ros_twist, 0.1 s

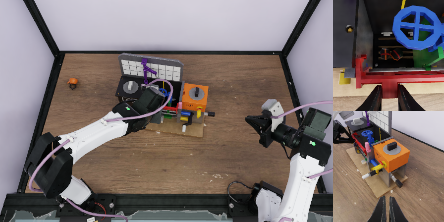R 216 -248 267, 67 64 -39, 70 -72 2, 2. L 323 75 154, 64 -16 -75, -19 -98 5, 16. Camera -178 25 979, 51 -1 -86, 0 -100 1

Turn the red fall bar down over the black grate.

right_twist: {linear: {x: 0.000, y: 0.000, z: 0.004}, angular: {x: 0.00, y: 0.00, z: 0.00}}
right_gripper: {position: 0.002}
left_twist: {linear: {x: -0.010, y: 0.003, z: -0.015}, angular: {x: -0.01, y: -0.26, z: 0.03}}
left_gripper: {position: 0.010}
